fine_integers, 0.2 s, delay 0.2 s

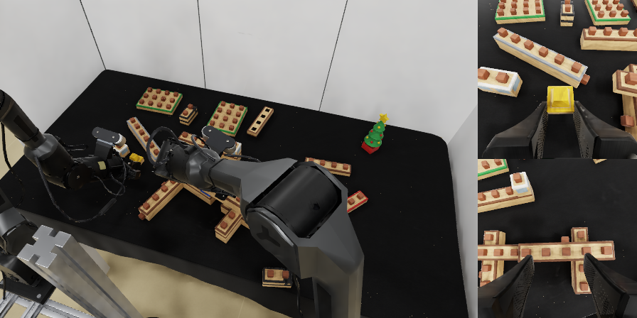R 257 -14 136, 48 -14 -87, -29 -96 -1, 59. L 286 254 55, 71 -8 -70, -7 -100 3, 30. Camera -133 -193 736, 60 20 -77, 32 -95 0
25665,-1448,13613,29392,-4336,7881,5859,28640,25379,5545,28369,-845,11985,3021

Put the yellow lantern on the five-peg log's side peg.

26585,-5708,17564,29789,-3835,7072,5908,27934,22713,7086,28015,845,9616,0
